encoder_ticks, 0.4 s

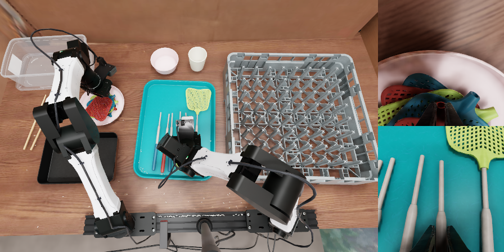R joints 57 117 58 -4 39 46, 321 42 20, 73 -2 -68, 1 -100 4, 8. L joints 14 143 125 -68 4 37, 485 365 41, 8 -6 -99, -38 -92 3, 9. Camera 70 35 793, 33 0 -94, -2 -100 -1
2693,3374,2705,2002,2492,2570,8,2210,3674,3466,1275,2094,2466,9

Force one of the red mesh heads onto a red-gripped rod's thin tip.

2664,3244,2718,1919,2417,2565,0,2190,3495,3290,1381,2135,2533,0
